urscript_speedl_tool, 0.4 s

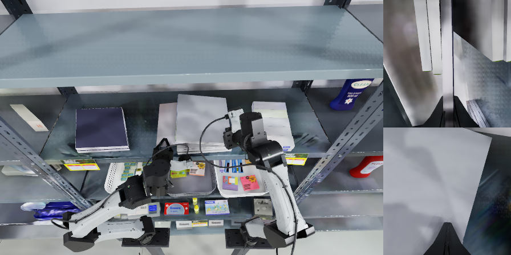R 123 653 525, -33 53 78, 93 1 38, 0. L -109 645 467, 2 5 100, -18 98 -5, 8. Camera 1093, -2 77 64, 100 2 0

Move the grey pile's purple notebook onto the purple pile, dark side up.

speedl(in_tool([0.000, 0.000, 0.000, 0.00, 0.00, 0.02]), a=5) # right
rq_move(255) # right
speedl(in_tool([-0.113, 0.017, -0.002, -0.06, -0.15, 0.01]), a=5) # left
rq_move(255) # left
